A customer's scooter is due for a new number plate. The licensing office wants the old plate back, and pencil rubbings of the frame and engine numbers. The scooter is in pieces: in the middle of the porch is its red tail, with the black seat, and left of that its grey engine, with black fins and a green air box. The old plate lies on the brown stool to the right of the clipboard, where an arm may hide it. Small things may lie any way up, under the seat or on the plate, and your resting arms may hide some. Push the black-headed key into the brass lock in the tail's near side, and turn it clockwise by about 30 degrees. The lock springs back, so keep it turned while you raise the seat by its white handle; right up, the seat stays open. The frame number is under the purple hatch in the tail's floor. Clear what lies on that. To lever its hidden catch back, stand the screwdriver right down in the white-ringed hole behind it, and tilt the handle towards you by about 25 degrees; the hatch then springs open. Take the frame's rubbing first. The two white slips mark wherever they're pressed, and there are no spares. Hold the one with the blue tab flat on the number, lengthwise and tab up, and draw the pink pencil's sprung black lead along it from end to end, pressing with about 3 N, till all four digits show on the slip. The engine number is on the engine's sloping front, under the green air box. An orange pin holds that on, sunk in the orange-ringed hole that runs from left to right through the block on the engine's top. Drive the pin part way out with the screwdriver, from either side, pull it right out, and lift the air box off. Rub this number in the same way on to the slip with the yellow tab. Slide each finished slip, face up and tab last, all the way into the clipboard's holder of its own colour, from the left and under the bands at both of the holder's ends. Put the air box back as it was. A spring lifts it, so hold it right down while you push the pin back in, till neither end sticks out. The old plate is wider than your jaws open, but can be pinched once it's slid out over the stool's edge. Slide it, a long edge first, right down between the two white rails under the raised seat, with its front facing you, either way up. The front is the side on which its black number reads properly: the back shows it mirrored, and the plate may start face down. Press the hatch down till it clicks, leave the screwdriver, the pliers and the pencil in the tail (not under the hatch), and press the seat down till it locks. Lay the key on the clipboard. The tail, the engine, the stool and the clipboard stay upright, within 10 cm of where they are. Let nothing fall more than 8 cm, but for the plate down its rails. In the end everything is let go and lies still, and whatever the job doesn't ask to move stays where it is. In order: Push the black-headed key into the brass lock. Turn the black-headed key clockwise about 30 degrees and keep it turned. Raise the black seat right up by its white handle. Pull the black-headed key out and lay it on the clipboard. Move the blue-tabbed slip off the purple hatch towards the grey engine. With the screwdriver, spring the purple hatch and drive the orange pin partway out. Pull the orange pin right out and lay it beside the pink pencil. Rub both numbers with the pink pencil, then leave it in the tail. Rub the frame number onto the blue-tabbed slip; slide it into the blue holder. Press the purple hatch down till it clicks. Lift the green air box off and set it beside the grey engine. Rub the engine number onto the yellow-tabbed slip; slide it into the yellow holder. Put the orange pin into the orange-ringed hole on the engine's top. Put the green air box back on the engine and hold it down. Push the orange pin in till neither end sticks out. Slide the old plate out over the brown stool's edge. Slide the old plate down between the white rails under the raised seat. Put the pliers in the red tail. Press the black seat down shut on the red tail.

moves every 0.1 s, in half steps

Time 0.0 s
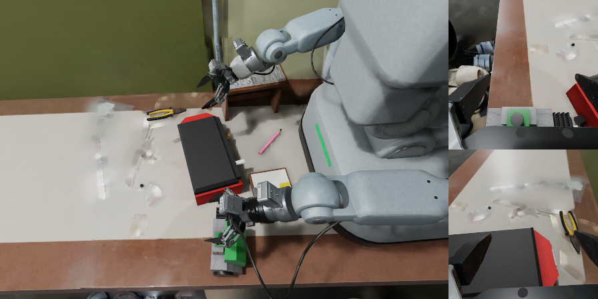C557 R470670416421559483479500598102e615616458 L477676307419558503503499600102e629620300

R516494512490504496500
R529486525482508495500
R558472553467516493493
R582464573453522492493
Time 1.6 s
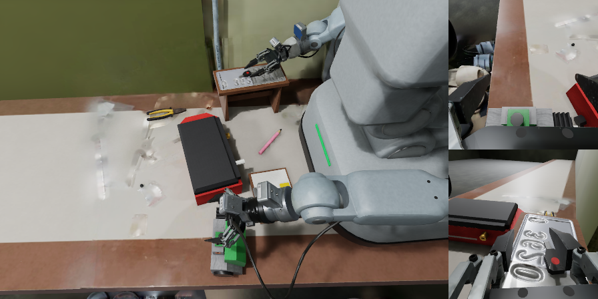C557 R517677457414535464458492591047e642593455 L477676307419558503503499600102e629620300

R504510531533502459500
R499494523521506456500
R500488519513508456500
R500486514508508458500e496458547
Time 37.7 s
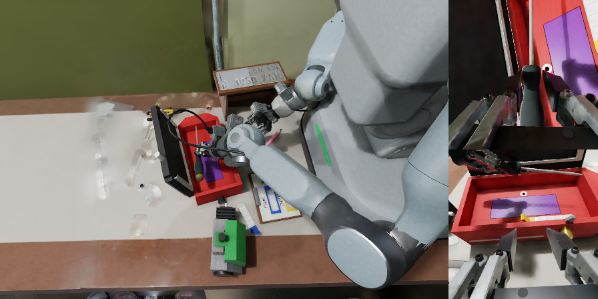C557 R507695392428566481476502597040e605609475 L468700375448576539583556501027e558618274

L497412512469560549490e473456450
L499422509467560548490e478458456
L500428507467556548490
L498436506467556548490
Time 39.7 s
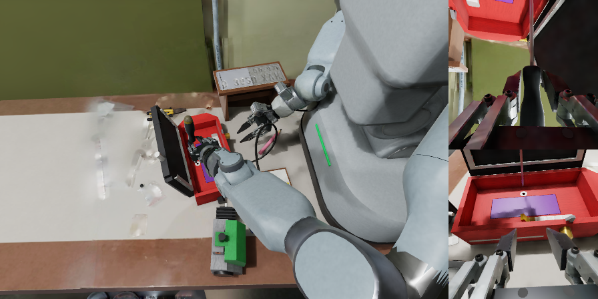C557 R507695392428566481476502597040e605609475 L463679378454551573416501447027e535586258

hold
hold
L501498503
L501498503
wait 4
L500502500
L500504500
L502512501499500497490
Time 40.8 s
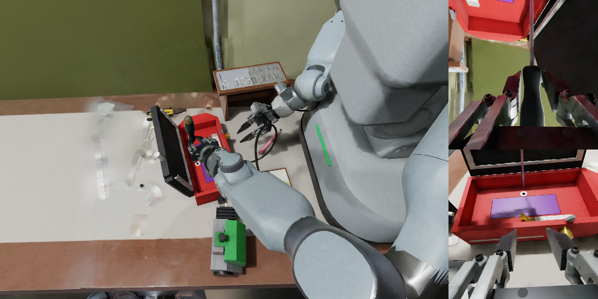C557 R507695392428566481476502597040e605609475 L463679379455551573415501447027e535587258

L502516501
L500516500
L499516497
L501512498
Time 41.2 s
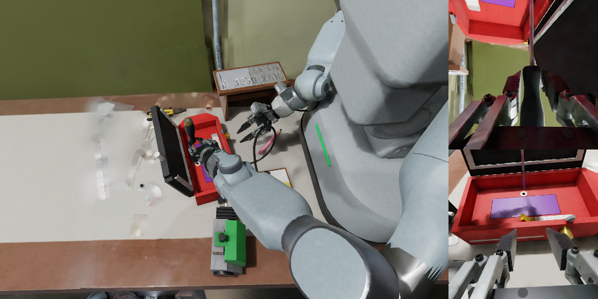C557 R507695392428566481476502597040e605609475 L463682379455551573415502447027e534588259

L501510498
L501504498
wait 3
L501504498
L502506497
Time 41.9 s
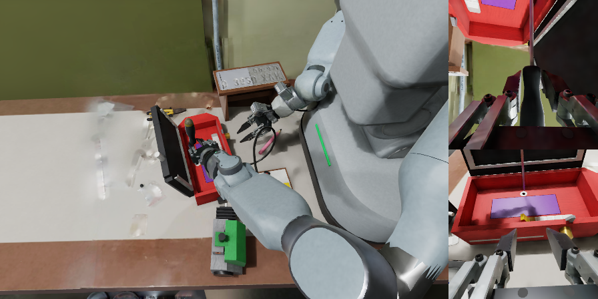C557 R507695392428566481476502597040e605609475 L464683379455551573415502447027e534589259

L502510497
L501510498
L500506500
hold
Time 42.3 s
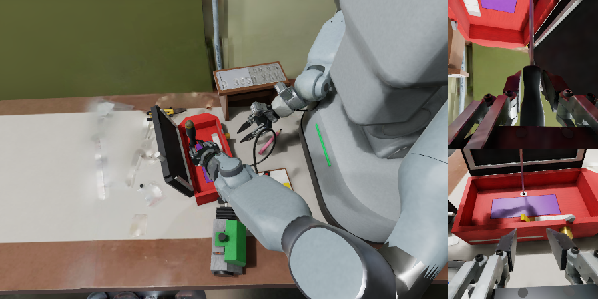C557 R507695392428566481476502597040e605609475 L464684378455551573415502447027e534589260

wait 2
L500502500
L500504500
L500508500
L500510500
L501512498
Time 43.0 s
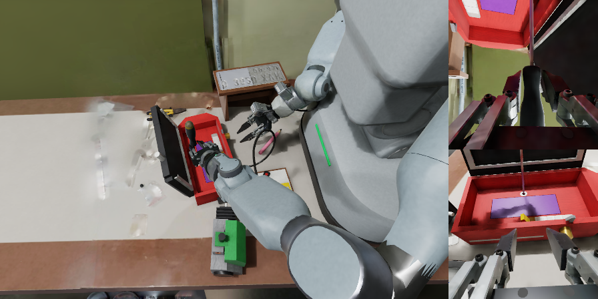C557 R507695392428566481476502597040e605609475 L464686378455551573415502447027e534590260

L501512498
L500510500
L500506500
hold
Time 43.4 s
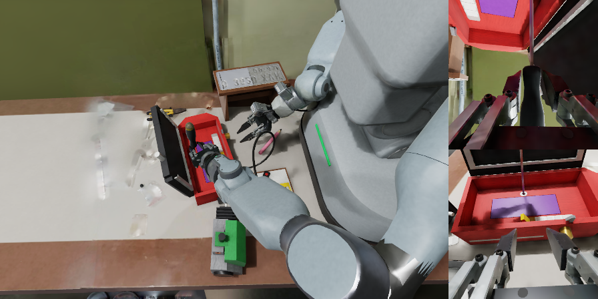C557 R507695392428566481476502597040e605609475 L464687378455551573415502447027e534591261

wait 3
L502504501
L502508501
L499516502
L497522501
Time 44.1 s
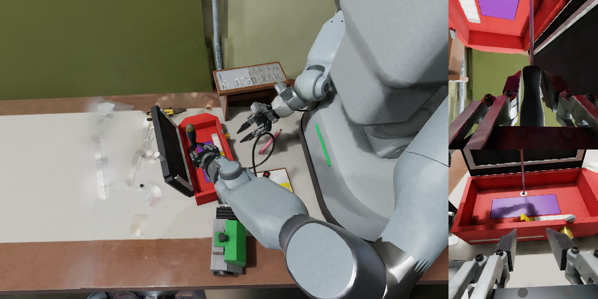C557 R507695392428566481476502597040e605609475 L464689379455551573415502447027e534592262

L500518500
L501514498
L506506502498500506490
L512502503496500514490
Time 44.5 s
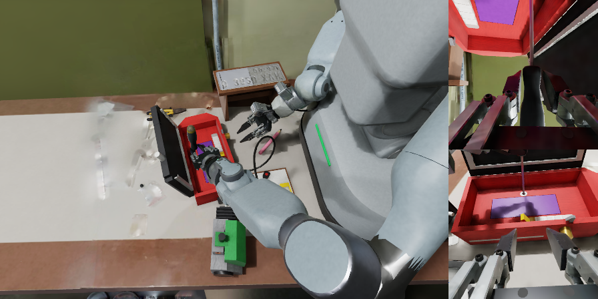C557 R507695392428566481476502597040e605609475 L464692379453550573415498447027e534594263

L530504509493500526490
L539506513490500534490
L544510513491498537490
L544512513490500539490
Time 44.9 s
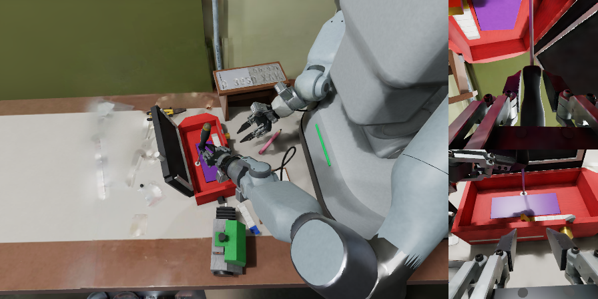C557 R507695392428566481476502597040e605609475 L472693381441541570419472448027e537598265

L534510510492500528490
L520508506495498516490
L510504504497500508490
L504502500
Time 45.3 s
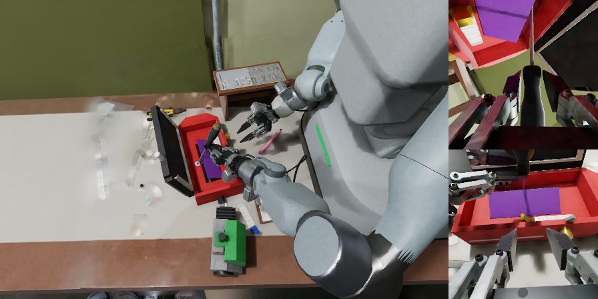C557 R507695392428566481476502597040e605609475 L475693382437537568423461449027e539601267

L502494501501500498490
L502486501502500494490
L496464500505500484490e481460478
L488444500509500475490e478446467
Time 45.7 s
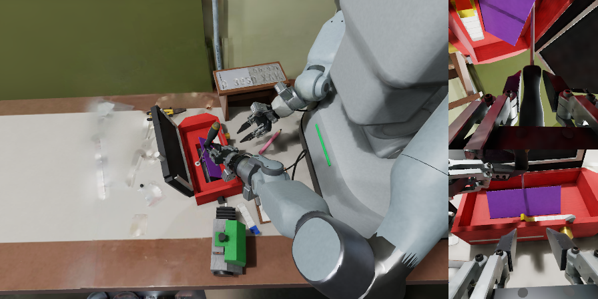C557 R507695392428566481476502597040e605609475 L475690381440541568420470448027e537597264

L479428499510502473490
L471420498510500473490
L472434499507500481490
L477450499506500490490
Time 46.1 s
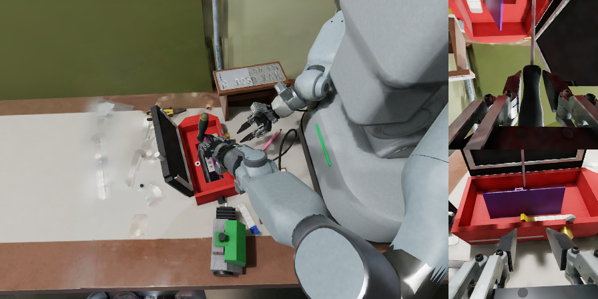C557 R507695392428566481476502597040e605609475 L471678381448547571416487448027e535587258

L489478498503500495490
L494490498
L496494500
L497496498
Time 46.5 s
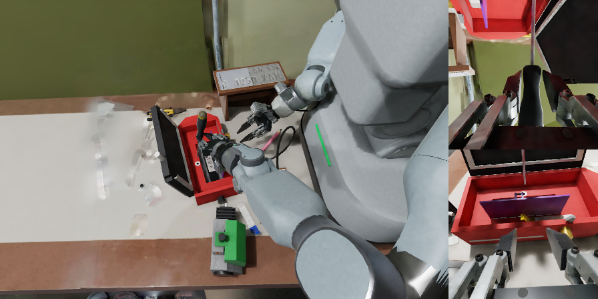C557 R507695392428566481476502597040e605609475 L470677381449547572416488448027e535586257

L497496498
L497496498
L496496500
L496496500
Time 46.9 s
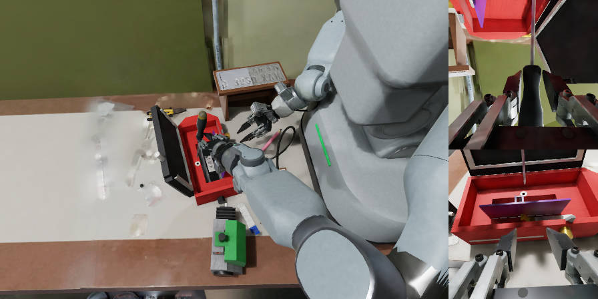C557 R507695392428566481476502597040e605609475 L470677380449547572416488448027e535586257

L496496500
L496496500
L496498500
L498498499
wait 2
L500502481502490489490
L502504463504480479490
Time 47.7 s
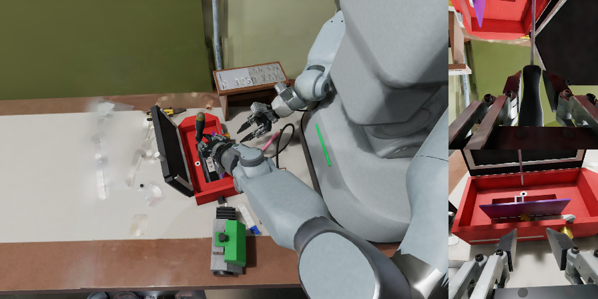C557 R507695392428566481476502597040e605610475 L469677377448549570418494443027e537585255

L508502432507462462490
L514498410511448448490
R490498482499496502500 L516486399514446445490
R479496466499492502500 L516476399515448446490
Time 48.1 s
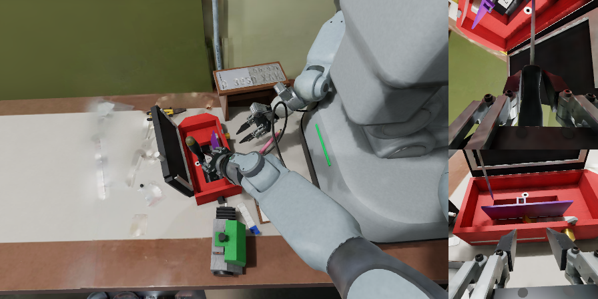C557 R506695390428566479474502597040e603611474 L472678356447566554449526418027e547580246

R461492431497484501500 L513466397516450449490
R450488402494478501500 L511458396517452451490e570454452
R452482385493472507493 L509448392517454454490e573450456
R465484379493468507493 L510446390517456454490
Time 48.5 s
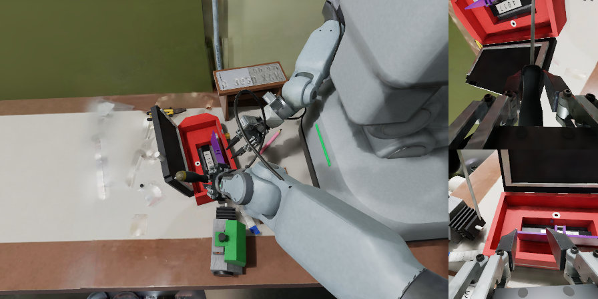C557 R497692370431563464457505590037e595618469 L477671333458579546496548413027e561569236

R497492377492464509490 L509444385517460454490
R517492379491462514494 L504442382519462455490
R551506386494462513491e479518473 L504456370517462454490
R564508391494464513494e488518471 L504470363514462455490
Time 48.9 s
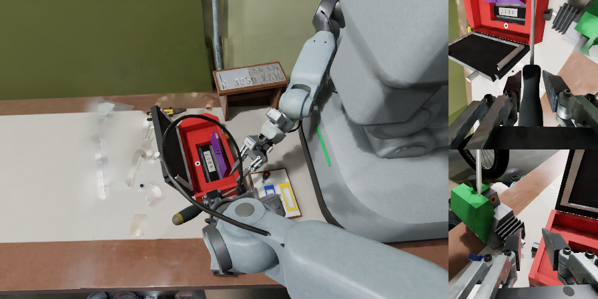C557 R502690345438553443434504575027e587622463 L482662309476584548538554425027e571559231

R577520397494466510493 L501498359511458453490
R577524400495468511495 L501518359511454453490
R567532398496470507500 L503546365509452456490
R553536394495472504500 L505568368506452457490
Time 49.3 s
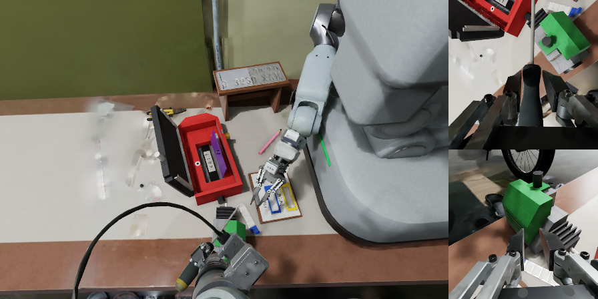C557 R516694323450546427418502558021e583626456 L484666284489585551576540449027e572558231

R523528422499480502500 L511588382506452457490e468542513
R510524447501488498500 L509598385504452460490e463552517
R499514476 L508602394505450463490
R501506491 L506602397504450464490
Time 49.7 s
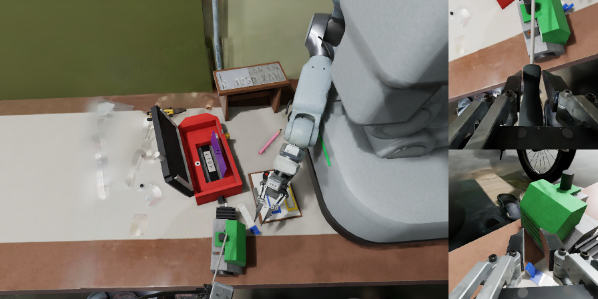C557 R518697314455546423414502551021e579629449 L485685264495584554597518481027e563568235

R503504499 L510602409502458471490
L511600419502464475490
L509578451500480486490
L509560475497492493490
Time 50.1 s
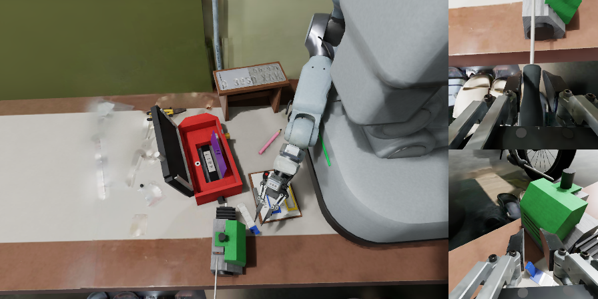C557 R518698314455546423414502551021e579629449 L487701253496584554600504500027e553579242

L506530494e498528515
L505512503e510516504
hold
hold
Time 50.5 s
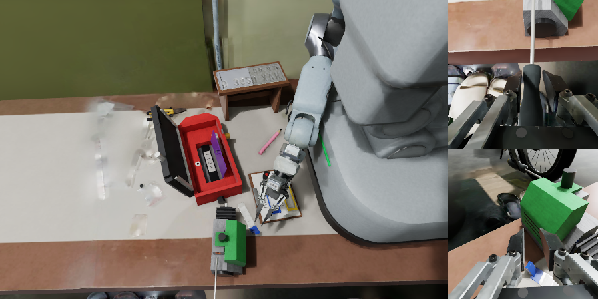C557 R518698314455546423414502551021e579629449 L487704254496584554600504501027e553583244

L506504499
L506504499
hold
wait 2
L502500501
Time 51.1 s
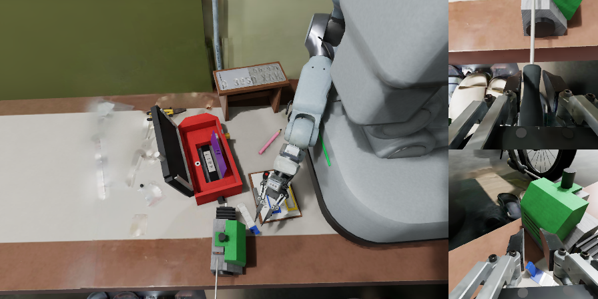C557 R518698314455546423414502551021e579629449 L487704254497584554600503501027e553583244

L503500502
L504500505
L505500508
L502500508
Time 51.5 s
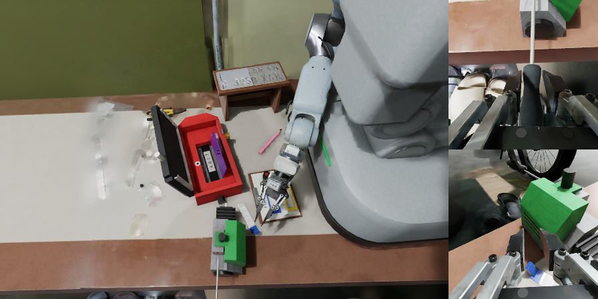C557 R518698314455546423414502551021e579629449 L488704255497584554600503501027e554582243

L501500506
hold
hold
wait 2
L501500503
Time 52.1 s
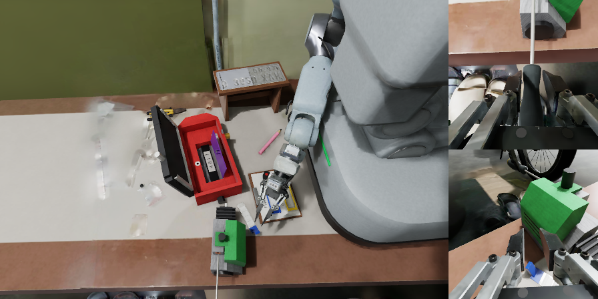C557 R518698314455546423414502551021e579629449 L488704255497584554600503501027e554582243

L501500506
L501500510
L501500513
L501500513
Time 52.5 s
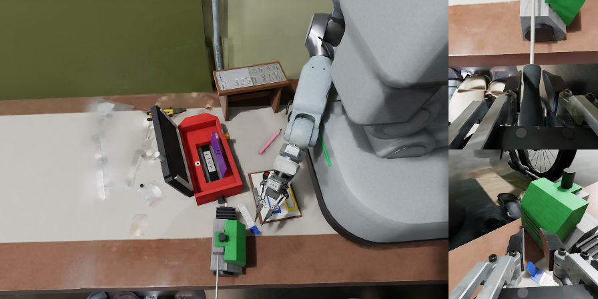C557 R518698314455546423414502551021e579629449 L488704257496584554600503501027e555582243

L501500510
L501502506
hold
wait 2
L501500506
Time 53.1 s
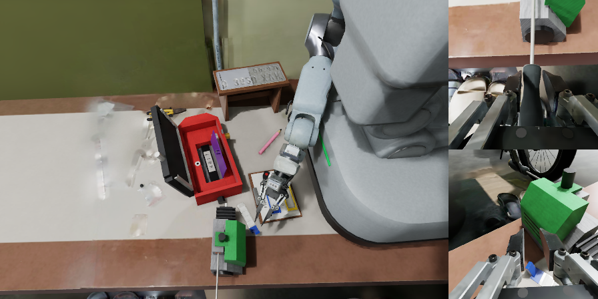C557 R518698314455546423414502551021e579629449 L488704258496584554600503501027e556581242

L501500510
L503500518
L503500525
L501500529
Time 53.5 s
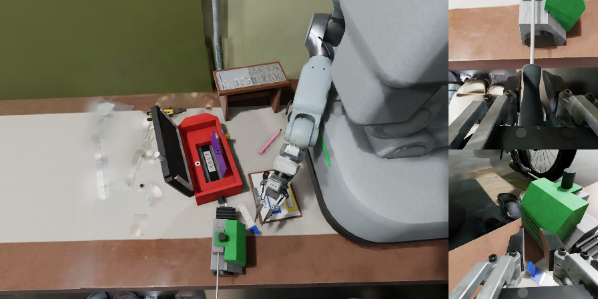C557 R518698314455546423414502551021e579629449 L488704261496584553600503502027e557581242

L500498531
L501498524
L499498523
L501500510
